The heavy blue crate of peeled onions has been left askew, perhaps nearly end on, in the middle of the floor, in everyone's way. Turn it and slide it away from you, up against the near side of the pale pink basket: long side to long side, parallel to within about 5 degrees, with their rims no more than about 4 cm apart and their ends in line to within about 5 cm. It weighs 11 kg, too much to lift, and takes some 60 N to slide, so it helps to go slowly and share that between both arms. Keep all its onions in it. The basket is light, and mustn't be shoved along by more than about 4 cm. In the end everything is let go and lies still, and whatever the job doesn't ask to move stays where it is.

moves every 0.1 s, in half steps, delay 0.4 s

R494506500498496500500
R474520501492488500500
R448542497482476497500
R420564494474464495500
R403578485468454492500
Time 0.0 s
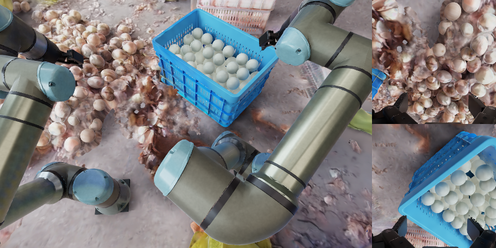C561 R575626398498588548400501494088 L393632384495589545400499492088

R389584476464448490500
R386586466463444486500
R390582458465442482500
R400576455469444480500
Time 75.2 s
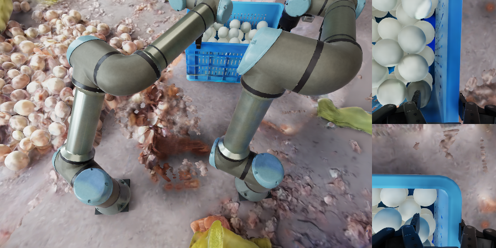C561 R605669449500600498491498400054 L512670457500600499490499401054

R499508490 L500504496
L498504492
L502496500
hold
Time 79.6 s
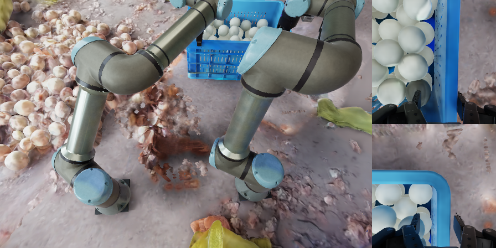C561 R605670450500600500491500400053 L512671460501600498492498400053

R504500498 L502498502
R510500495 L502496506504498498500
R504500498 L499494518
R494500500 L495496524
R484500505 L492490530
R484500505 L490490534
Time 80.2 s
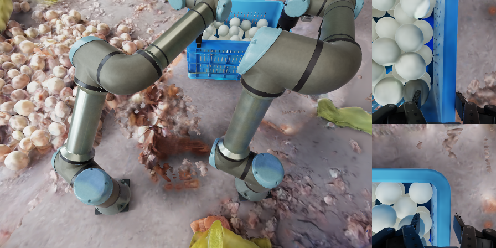C561 R605670450500600500491500400053 L512671460501600498492499400053

R486500505 L490488538
R488500503 L490488544
R500500500 L500500500500500500500
R500500500 L500500500
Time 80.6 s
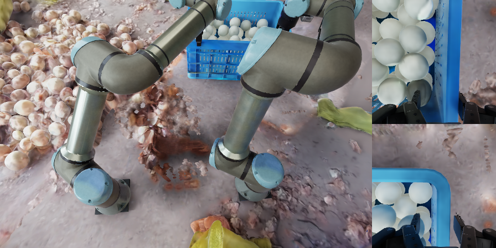C561 R604670450500600500491500400053 L512670461502600499492499400054

L502510470
L504516464
L504512468
L502500494
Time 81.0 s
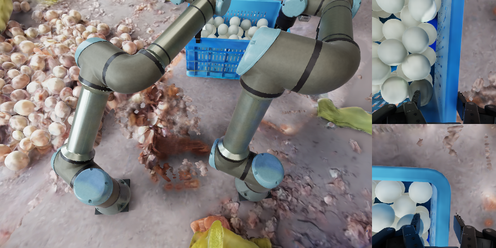C561 R602670450500600500491500400053 L511669465502600499492499400053

hold
hold
hold
hold
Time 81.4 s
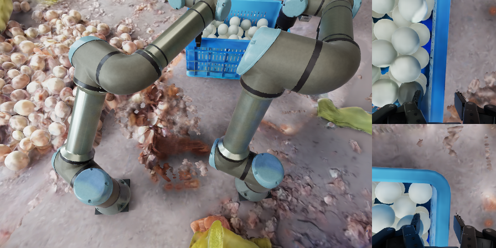C561 R602670450500600500491500400053 L512670460502600499492499400053

R504500508500502500500 L501498512502502498500
R507500518500504500500 L503500524504506494500
R511500525500506500500 L504500534506508492500
R509498526 L504502534504506496500
R507494528 L504498534
R504490532 L502496534
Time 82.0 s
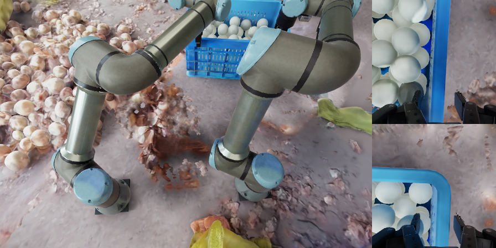C561 R603670451500600500491500400053 L512670461502600499491500400053

R500500500500500500500 L500500500500500500500
R500500500 L500500500
R498504496 L496510496
R496504492 L496510496
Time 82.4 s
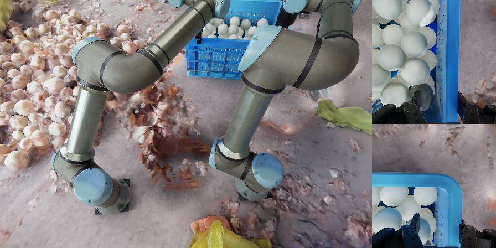C561 R604670454499600499488499401054 L513670465504600500488501401053

hold
hold
hold
R504500504 L500500504
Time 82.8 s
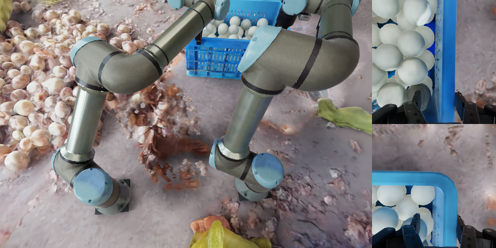C561 R603671453499600499488499401053 L512671464505600501488501401053

R506500508502500500500 L500500508
R507498520 L501498520
R507496526 L501498528
R506492532 L502496534
R500500500 L500500500500500500500
R500500500500500500500 L500500500
R491508476 L496512496
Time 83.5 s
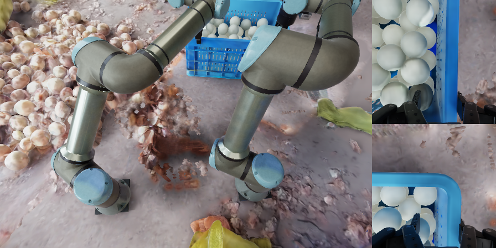C561 R604670455500600499488499401054 L513670465505600500488501401053

R497508486 L498510496
hold
hold
hold
